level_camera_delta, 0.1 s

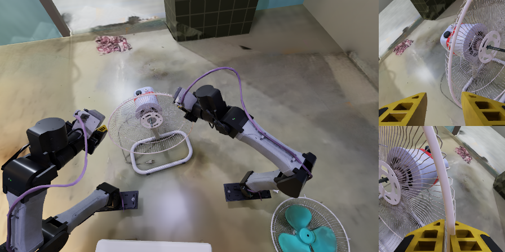R -34 611 445, -65 44 62, 48 -40 78, 2. L -307 552 316, 20 50 84, 81 39 -43, 35. Camera 1088, -1 87 49, 100 1 0

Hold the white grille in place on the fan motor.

R495494504503497501498 L502502513501500504499
